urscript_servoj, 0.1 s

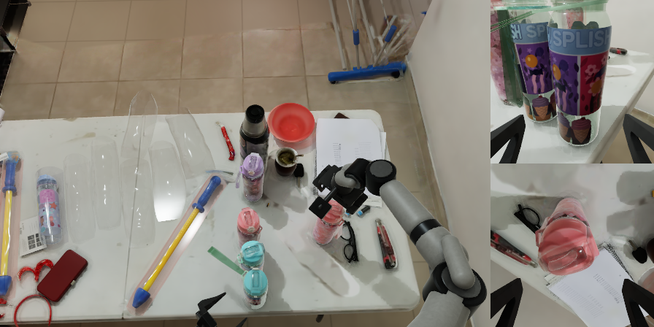R joints -67 42 -66 -73 -17 -24 -73, 511 -203 263, 0 0 -100, 69 73 1, 85. L joints 20 62 -44 -104 10 -45 1, 258 78 93, 66 -75 -7, -75 -66 -1, 87. Camera 20 31 1354, 48 1 -88, 0 -100 -1
servoj([-1.1738, 0.7280, -1.1464, -1.2802, -0.2994, -0.4207, -1.2674]) # right
rq_move(14) # right
servoj([0.3415, 1.0786, -0.7639, -1.8171, 0.1711, -0.7893, 0.0130]) # left
rq_move(9) # left

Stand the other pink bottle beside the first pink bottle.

servoj([-1.1664, 0.7256, -1.1559, -1.2824, -0.3113, -0.4173, -1.2512]) # right
rq_move(13) # right
rq_move(6) # left
